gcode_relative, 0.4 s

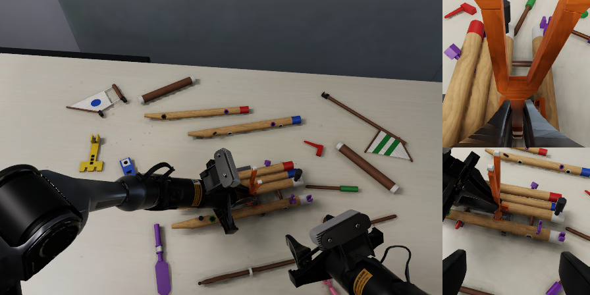R 215 -166 150, 72 42 -56, 50 -86 0, 76. L 324 -52 52, 30 -79 -54, -93 -36 0, 8. Camera -8 -31 734, 55 6 -83, 10 -99 0

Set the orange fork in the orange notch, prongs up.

T1 G91 G1 X0.0 Y0.0 Z0.0 A0.0 B0.0 C0.0 S75.2
T2 G91 G1 X1.8 Y1.6 Z-0.6 A0.5 B-0.5 C0.0 S0.0
